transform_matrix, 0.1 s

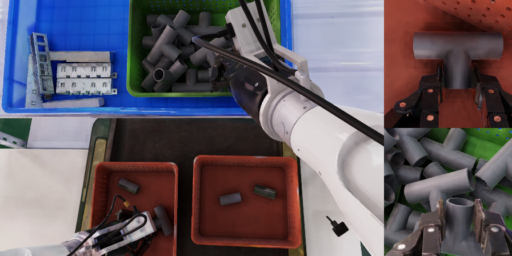R 729 2 391, 66 30 -69, 42 -91 1, 23. L 418 166 56, 22 -41 -88, -88 -48 0, 23. Camera 455 18 896, 26 8 -96, 6 -100 -6
right matrix: 0.626 0.421 0.656 0.729 0.298 -0.907 0.298 0.002 0.720 0.009 -0.694 0.391; gripper: 0.023
left matrix: 0.427 -0.876 0.223 0.418 -0.774 -0.482 -0.410 0.166 0.467 0.002 -0.885 0.056; gripper: 0.023

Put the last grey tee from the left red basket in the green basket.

right matrix: 0.629 0.415 0.658 0.732 0.287 -0.910 0.299 0.005 0.722 0.001 -0.692 0.383; gripper: 0.000
left matrix: 0.422 -0.877 0.230 0.420 -0.776 -0.481 -0.409 0.166 0.469 -0.006 -0.883 0.057; gripper: 0.000
